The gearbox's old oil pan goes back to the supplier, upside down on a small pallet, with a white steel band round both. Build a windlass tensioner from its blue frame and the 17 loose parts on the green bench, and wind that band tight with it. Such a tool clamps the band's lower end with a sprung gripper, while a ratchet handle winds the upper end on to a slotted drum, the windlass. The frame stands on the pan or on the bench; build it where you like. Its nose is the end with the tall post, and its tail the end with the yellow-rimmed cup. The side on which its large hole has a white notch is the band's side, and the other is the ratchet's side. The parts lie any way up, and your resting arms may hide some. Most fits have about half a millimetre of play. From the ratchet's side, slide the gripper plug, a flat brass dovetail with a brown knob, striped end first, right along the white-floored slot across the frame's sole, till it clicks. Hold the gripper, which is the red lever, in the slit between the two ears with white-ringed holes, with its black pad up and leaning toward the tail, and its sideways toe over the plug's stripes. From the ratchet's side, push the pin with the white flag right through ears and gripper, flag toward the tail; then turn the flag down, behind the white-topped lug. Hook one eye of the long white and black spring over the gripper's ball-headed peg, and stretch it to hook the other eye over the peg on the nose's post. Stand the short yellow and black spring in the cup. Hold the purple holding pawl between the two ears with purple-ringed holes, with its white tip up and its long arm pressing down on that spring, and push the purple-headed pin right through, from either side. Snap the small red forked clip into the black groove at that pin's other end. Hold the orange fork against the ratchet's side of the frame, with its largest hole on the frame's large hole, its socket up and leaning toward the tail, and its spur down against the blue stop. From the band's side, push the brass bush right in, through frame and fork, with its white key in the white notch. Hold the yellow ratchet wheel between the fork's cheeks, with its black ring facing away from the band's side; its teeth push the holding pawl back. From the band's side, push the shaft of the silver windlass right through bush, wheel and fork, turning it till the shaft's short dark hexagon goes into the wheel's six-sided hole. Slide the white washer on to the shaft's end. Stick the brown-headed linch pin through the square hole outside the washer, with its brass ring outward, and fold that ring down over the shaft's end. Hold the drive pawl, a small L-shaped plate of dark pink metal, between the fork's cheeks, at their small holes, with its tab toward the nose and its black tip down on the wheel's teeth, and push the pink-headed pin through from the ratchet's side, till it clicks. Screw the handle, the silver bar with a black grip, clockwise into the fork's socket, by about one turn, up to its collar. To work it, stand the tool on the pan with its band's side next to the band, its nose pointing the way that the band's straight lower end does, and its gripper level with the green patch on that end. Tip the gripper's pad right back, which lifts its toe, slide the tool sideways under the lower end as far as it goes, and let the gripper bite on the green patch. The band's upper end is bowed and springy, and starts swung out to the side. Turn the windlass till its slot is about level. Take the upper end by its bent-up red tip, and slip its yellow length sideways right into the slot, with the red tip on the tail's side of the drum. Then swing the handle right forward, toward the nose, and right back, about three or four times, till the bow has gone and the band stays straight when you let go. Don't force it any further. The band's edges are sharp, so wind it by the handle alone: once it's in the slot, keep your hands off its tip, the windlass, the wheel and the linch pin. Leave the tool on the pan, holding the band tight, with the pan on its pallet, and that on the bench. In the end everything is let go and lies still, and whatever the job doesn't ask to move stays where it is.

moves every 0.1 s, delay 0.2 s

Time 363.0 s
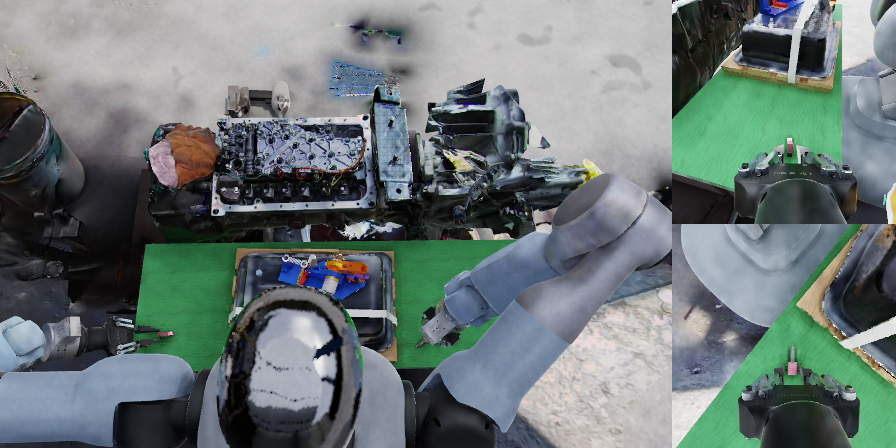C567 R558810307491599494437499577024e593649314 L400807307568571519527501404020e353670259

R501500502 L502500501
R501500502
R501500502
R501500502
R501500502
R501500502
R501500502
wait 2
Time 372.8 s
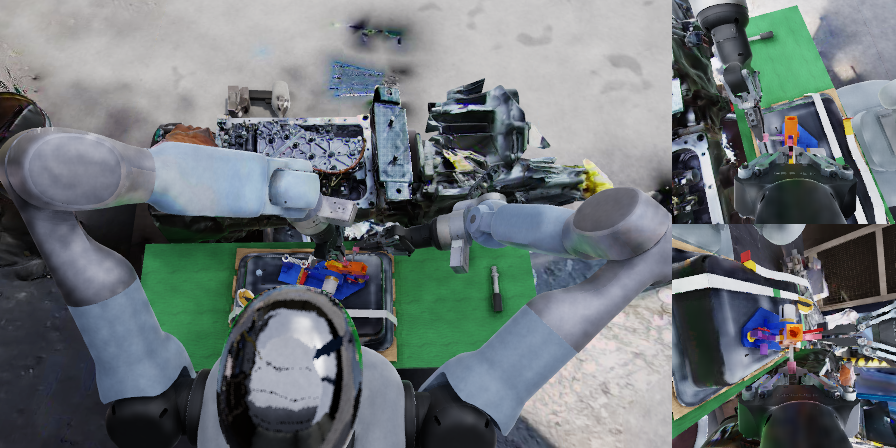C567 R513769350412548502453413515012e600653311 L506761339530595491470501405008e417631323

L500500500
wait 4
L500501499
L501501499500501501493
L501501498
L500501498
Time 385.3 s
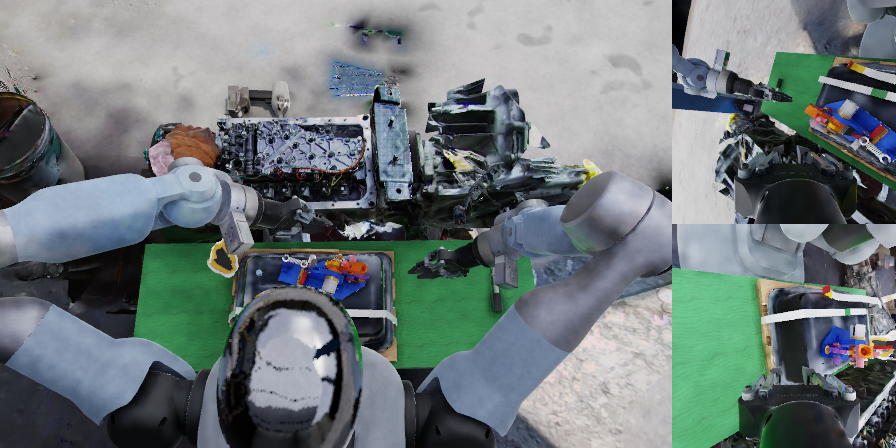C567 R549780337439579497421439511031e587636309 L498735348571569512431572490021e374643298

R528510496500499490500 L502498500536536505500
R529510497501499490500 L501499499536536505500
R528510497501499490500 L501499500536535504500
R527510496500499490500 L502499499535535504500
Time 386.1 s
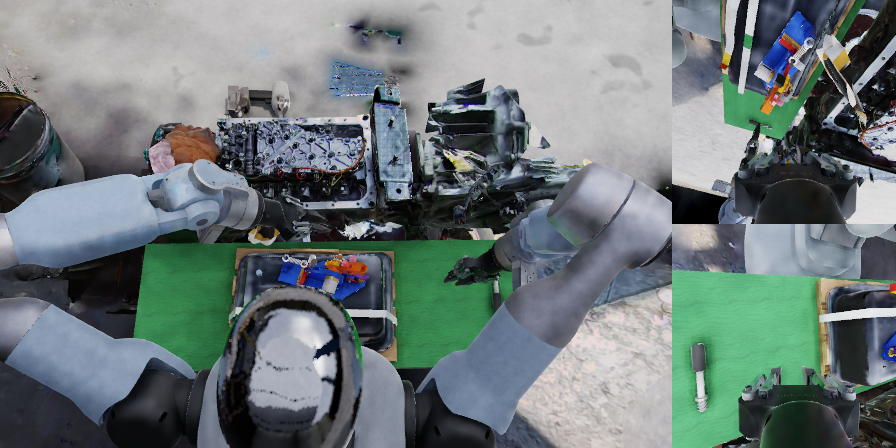C567 R572789335464593496407464507031e582634310 L498735349571569513482500598021e370650300

R528510495499499490500 L500500499536535506500
R527509496500499491500 L500500499536535506500
R528509497500499491500 L500501497536536506500
R529509496500500490500 L499501497536536506500
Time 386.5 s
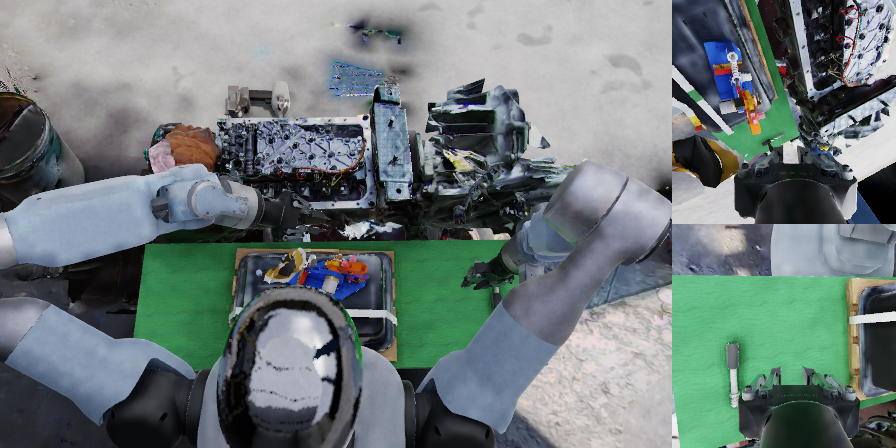C567 R583792334476597496403477506031e581634312 L498735349571569513535450579021e370649299

R529509497500499490500 L491490502527524502500
R526508497500499491500e503504502 L483480505517512499500
R517505497500500495500e505503499 L487484505509505498500
R514505499501500496500 L489488500507505503500
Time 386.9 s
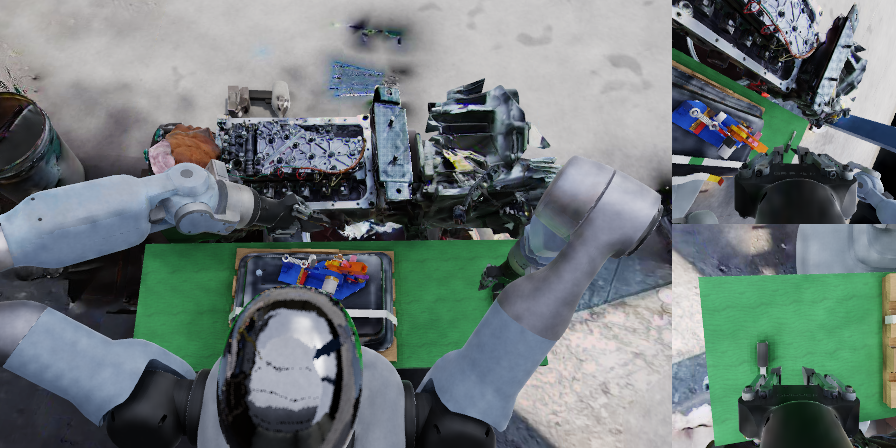C567 R595796332491599495401491504031e579635314 L495731350572567514560428536021e369649296

R519505500500499494500 L486490498507507507500
R518505498500499494500 L488488499507506507500
R512507499500500496500 L490492499504505510500e510479493
R507510498 L492495496502505512500e516472497
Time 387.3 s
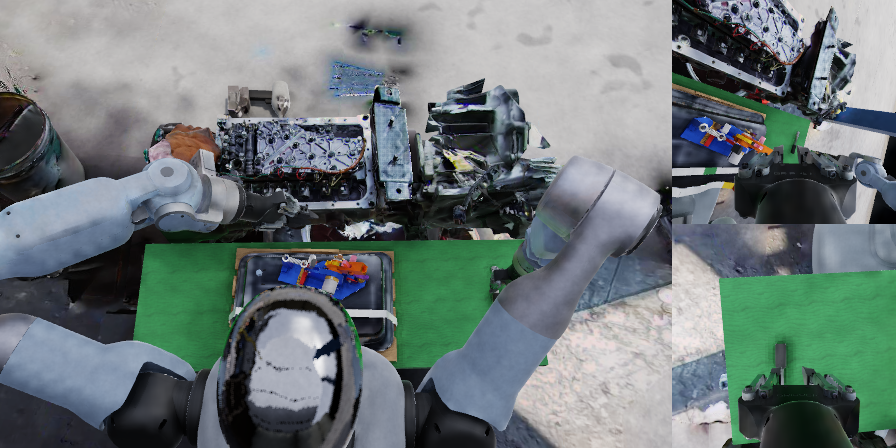C567 R601797333497600496400497504031e580637315 L490727349569571515567430525021e367648290

R505510499500500499500 L493496497502505511500
R503506501 L496497498502503506500
R501505500 L498498498501502504500
R501505500 L498500497500502505500
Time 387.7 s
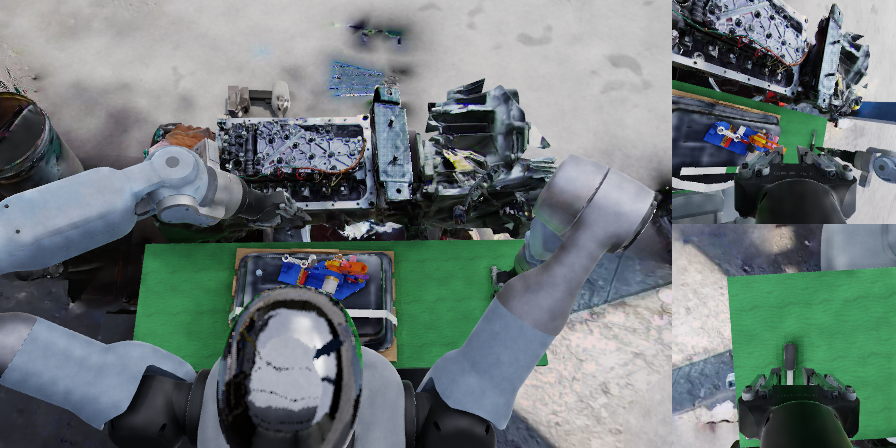C567 R603800332499600496400499504031e580639317 L487726347559580512577440519021e371641289

R501506500 L498500497500502506500e514483501
R501506501 L498499497500502507500e515483501
R501506501 L497500497499502507500
R502505500 L499499497500502505500
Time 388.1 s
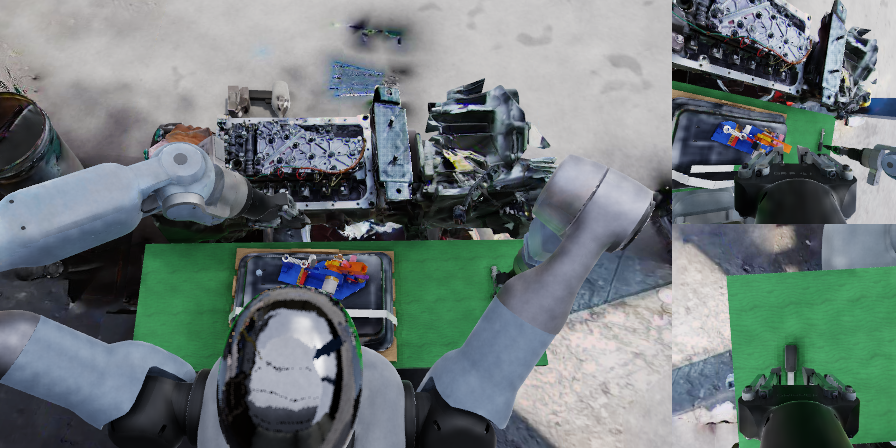C567 R603802332499600496400499503031e581641317 L486727346553584510583446517021e374637290

R501503500 L500499499500501503500
hold
hold
hold
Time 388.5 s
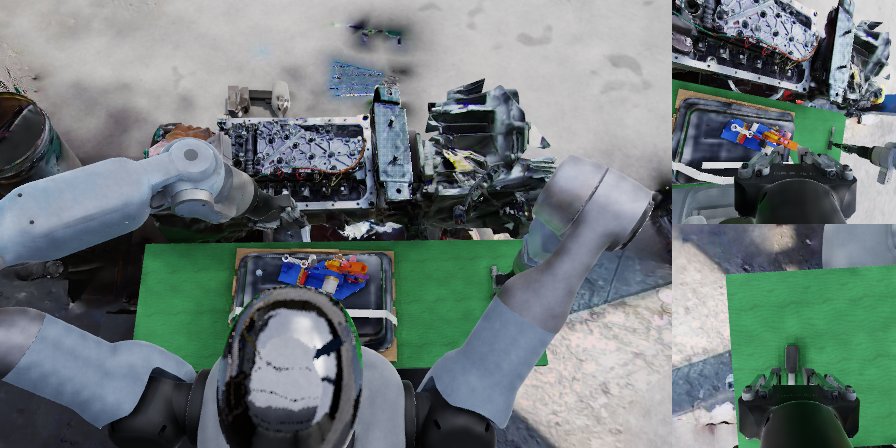C567 R604804332499600496400499504031e582642318 L486727345549587509585451516021e378634290

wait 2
R500506500500500499500
R499510501
R498510500
R500506500
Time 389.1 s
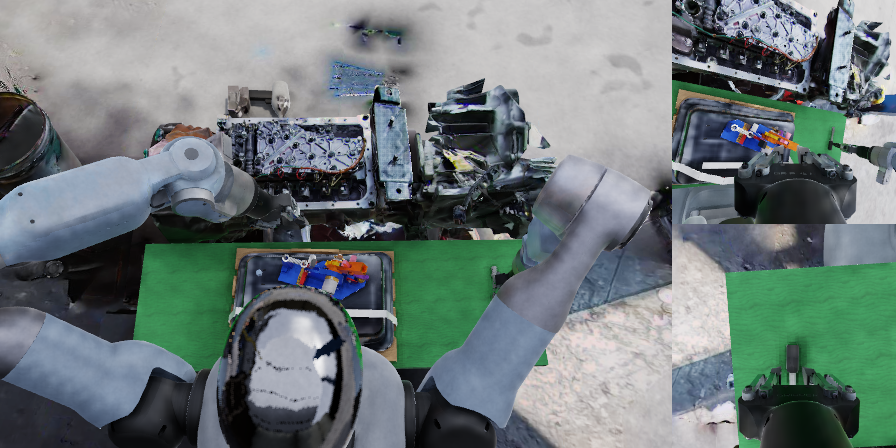C567 R603806332500600496400500504031e582643319 L486726345549587509585451516021e378633290

R500505500
R500505500
R500505500
R500504500
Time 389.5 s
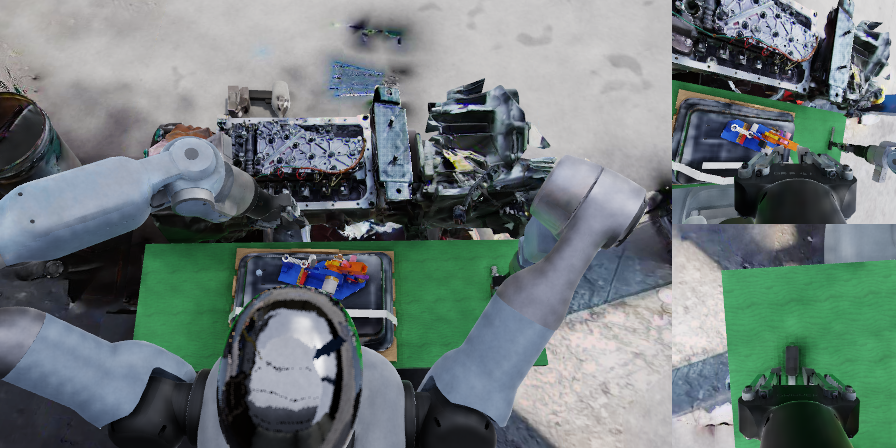C567 R603808332500600496400500504031e582645320 L486726345549587509585451516021e378633290

R500504500
R500505500
R500504500
hold
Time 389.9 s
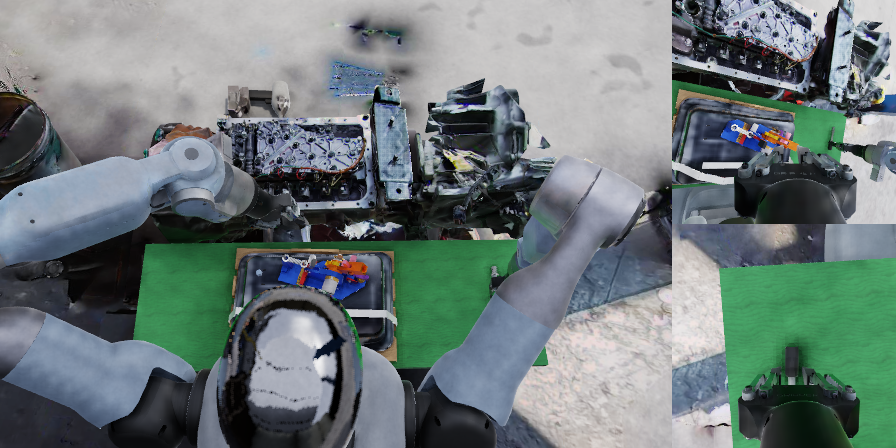C567 R603810332500600496400500504031e583647321 L486726345549587509585451516021e378633290

hold
R500500500500500500468
R500500500500500500468
R500500500500500500479
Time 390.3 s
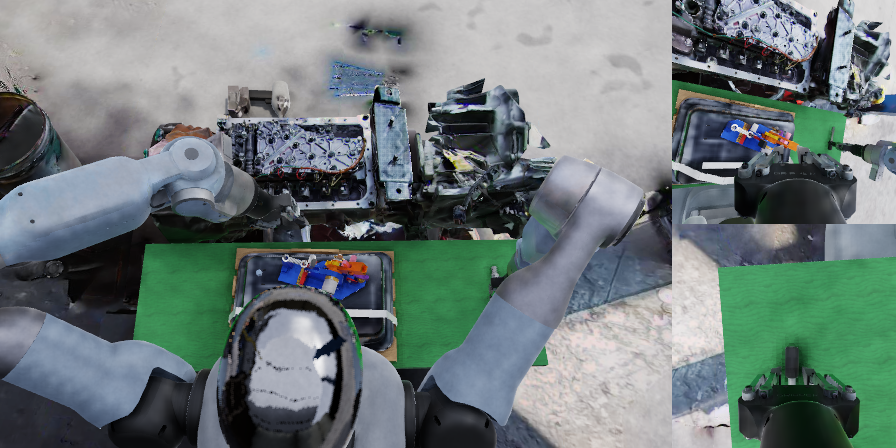C567 R603810332500600496400500504021e583647321 L486726345549587509585451516021e378633290

R500500500500500500481
R500500500500500500481
R500500500500500500481
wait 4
R500491500 L501502501
R500483500 L502504501
R495472500500499501490 L503505501
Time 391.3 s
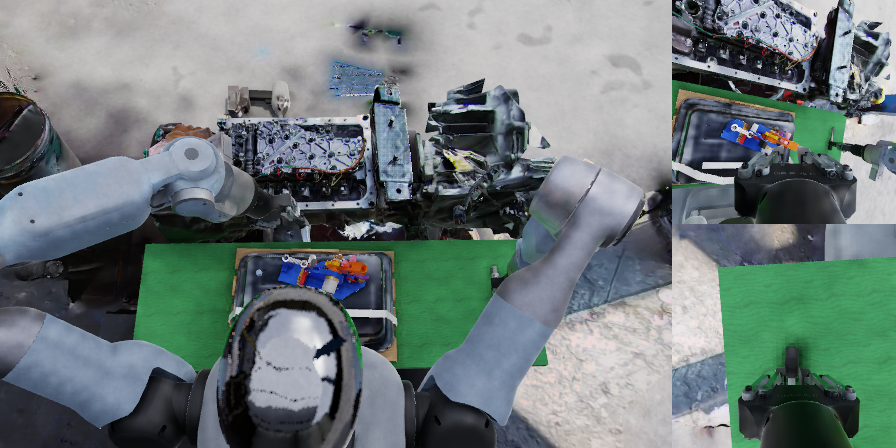C567 R603809332500600496400500504020e582645320 L486727345548587509586451516021e378633291

R489467499499499503490 L503504501
R491475500500499503490 L502503500
R487477501500499505490e500482483 L501503500
R480473500499499507490 L502504500
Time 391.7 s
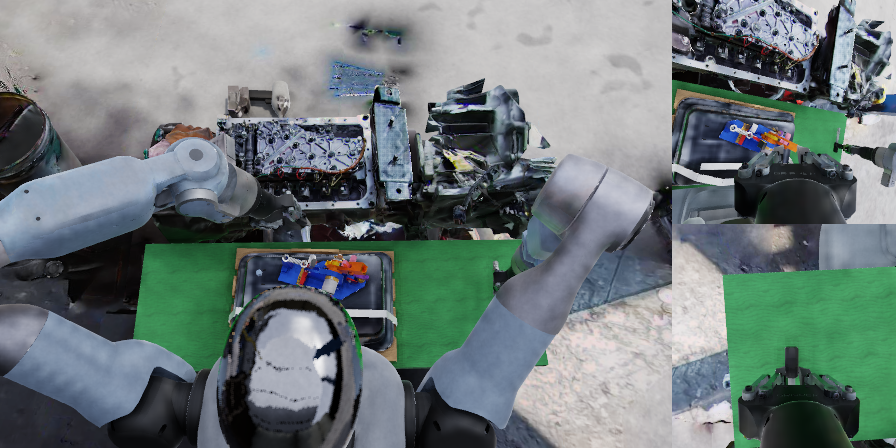C567 R601799333497600496400498503020e580638315 L487728345549587509585451516021e379633292

R479470504499499508490 L502504500
R479471503499498508490 L502504500
R479471503499498507490 L502504500
R479471504500499507490 L502504500
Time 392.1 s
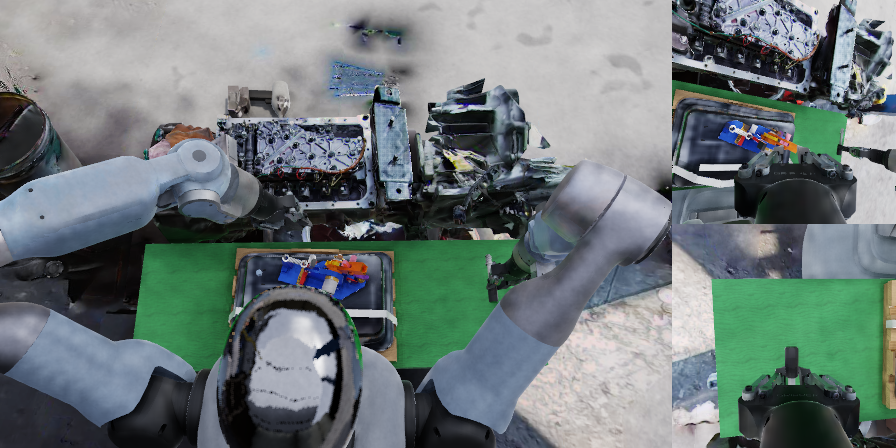C567 R592788333486599494401486501020e579631309 L488729346549587509585451516021e379633293

R476473503500499508490e497486483 L502504499
R475473503499498509490 L502504499
R475474504499498508490 L502504499
R476474507500498508490 L502504500e506494500
